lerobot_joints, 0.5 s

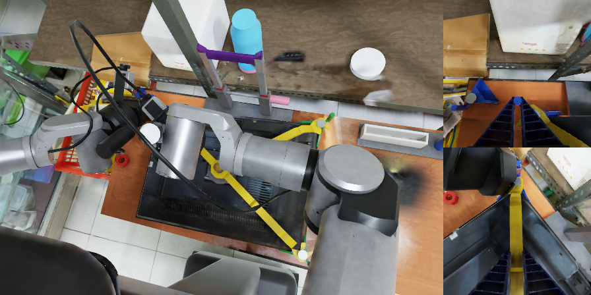R joints -67 -22 69 -96 -43 66 -57, 368 110 140, 31 41 -86, 81 -58 1, 18. L joints -45 63 -71 -107 7 53 1, 467 239 109, 71 -1 -70, -1 -100 0, 11. Camera 179 -173 854, 22 23 -95, 18 -96 -20
{"right_j1.pos": -67.1, "right_j2.pos": -22.4, "right_j3.pos": 69.2, "right_j4.pos": -95.7, "right_j5.pos": -43.3, "right_j6.pos": 66.1, "right_j7.pos": -56.9, "right_grip.pos": 17, "left_j1.pos": -44.8, "left_j2.pos": 62.7, "left_j3.pos": -70.7, "left_j4.pos": -107.2, "left_j5.pos": 7.2, "left_j6.pos": 52.7, "left_j7.pos": 0.9, "left_grip.pos": 10}

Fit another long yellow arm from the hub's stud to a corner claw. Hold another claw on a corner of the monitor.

{"right_j1.pos": -67.1, "right_j2.pos": -22.4, "right_j3.pos": 69.3, "right_j4.pos": -95.8, "right_j5.pos": -43.5, "right_j6.pos": 66.1, "right_j7.pos": -56.9, "right_grip.pos": 37, "left_j1.pos": -44.8, "left_j2.pos": 62.9, "left_j3.pos": -70.6, "left_j4.pos": -107.3, "left_j5.pos": 7.3, "left_j6.pos": 52.5, "left_j7.pos": 1.0, "left_grip.pos": 33}
